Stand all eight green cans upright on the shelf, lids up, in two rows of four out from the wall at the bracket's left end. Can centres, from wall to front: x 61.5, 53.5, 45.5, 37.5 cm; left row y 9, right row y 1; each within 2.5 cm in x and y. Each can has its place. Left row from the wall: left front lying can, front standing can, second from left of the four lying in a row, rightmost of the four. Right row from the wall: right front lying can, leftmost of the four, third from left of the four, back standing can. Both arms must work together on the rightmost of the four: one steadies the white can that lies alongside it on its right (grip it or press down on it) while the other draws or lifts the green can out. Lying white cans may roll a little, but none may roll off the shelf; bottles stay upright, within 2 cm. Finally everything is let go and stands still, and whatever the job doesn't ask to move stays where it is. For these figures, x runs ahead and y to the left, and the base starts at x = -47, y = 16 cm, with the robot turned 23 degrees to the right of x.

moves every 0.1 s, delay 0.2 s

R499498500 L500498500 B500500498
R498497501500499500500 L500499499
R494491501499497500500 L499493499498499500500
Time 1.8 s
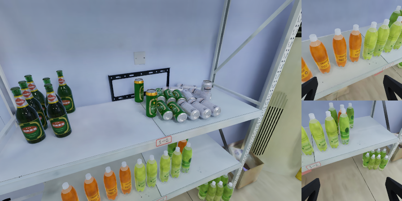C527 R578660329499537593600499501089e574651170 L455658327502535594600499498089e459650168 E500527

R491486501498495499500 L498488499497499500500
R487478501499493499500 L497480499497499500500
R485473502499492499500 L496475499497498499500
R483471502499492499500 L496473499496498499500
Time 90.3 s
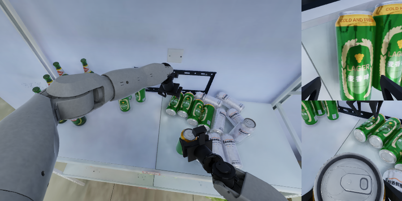C552 R541655318472551582595501532066e634631198 L534676389530595504587474459080e445592314 E508552

L500498500
L501498500
L501498500
L500498500
hold
hold
hold
hold
L500498500
hold
hold
L499498500
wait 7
L505509502501499500500
L510519503
L509515502
L511516496500500499500
L509515497
L505514501
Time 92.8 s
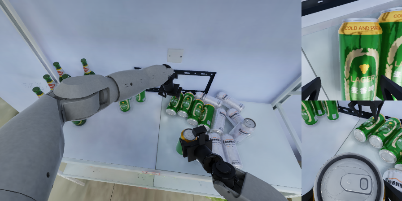C552 R541655318472551582595501532066e634631198 L535680390530595505588474460080e448594313 E508552

L502512500
L504509500
L504509500
L503506500
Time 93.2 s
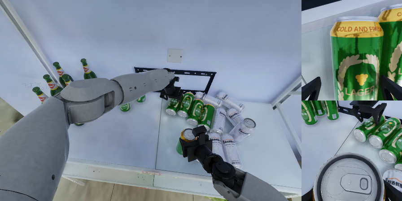C552 R541655318472551582595501532066e634631198 L537685390531595505588473460080e452596313 E508552

L502506499
L501506500
L501507501
L502507500
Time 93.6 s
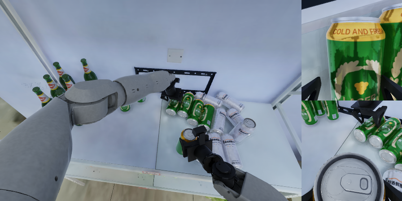C552 R541655318472551582595501532066e634631198 L538687390532595505587473460080e454597312 E508552

L502509499
L502508498
L501506497
L501504496
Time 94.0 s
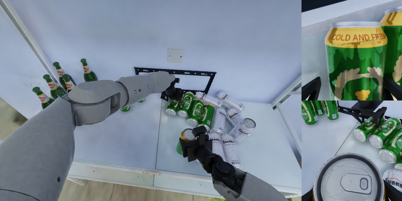C552 R541655318472551582595501532066e634631198 L539689392532595505588473460080e456597312 E508552

L502504496
L501504496
L501504496
L501504496
L501503497
L501502497
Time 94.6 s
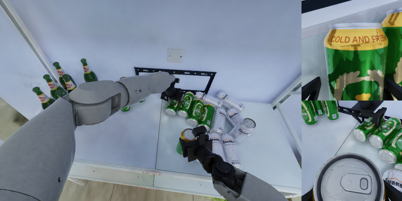C552 R541655318472551582595501532066e634631198 L539689392532595506588473460080e456598312 E508552

hold
L500498500
L500497500
L500497500
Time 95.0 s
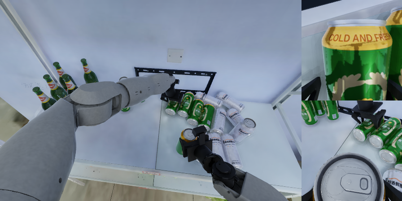C552 R541655318472551582595501532066e634631198 L538691391531595506588474460080e456598312 E508552

L500497500500500500460
L500497501500500500460
L497498502501500501460
L499498501500500500460
L498498502500500500460
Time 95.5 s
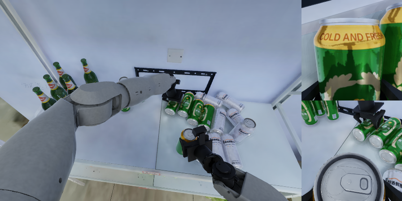C552 R541655318472551582595501532066e634631198 L540691391532595505588473460066e457598312 E508552

L499498502500500500460
L496490501
L495482501
L492470503
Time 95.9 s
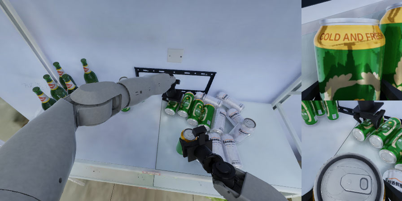C552 R541655318472551582595501532066e634631198 L540691391532595505587473460066e456598312 E508552

L490461506
L493455512
L498453516502499497490
L502465513502499497490
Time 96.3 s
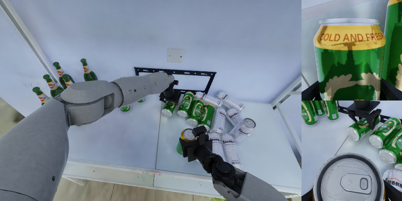C552 R541655318472551582595501532066e634631198 L534687388527596503588476459066e450597312 E508552

L507478507501500497490
L508487502
L508489502
L508487503
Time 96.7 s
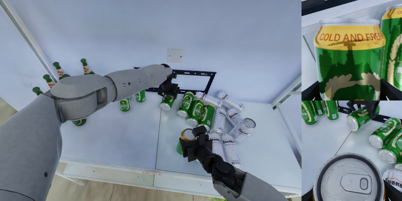C552 R541655318472551582595501532066e634631198 L532680391528596505589477460066e446593314 E508552

L508487504
L506488504
L504490504
L502493503
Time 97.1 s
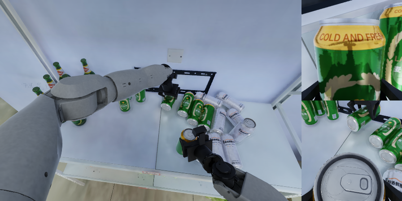C552 R541655318472551582595501532066e634631198 L533679391529596505588475460066e446593314 E508552

L501497501
hold
hold
hold
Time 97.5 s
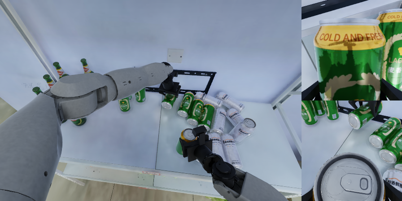C552 R541655318472551582595501532066e634631198 L534677392530595505588475460066e446592314 E508552

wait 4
L492496497508498499490
L484493494516496497490
L477492491520494496490
L466495494520493498490
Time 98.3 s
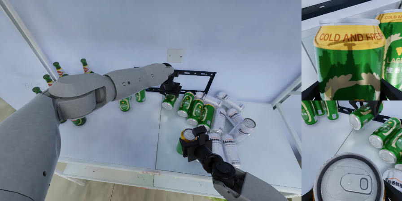C552 R541655318472551582595501532066e634631198 L535676391531594511588476459066e443592313 E508552

L466495495520493498490
L471494494520494497490
L476492493520495497490e462514475
L479492492520495497490e467517474
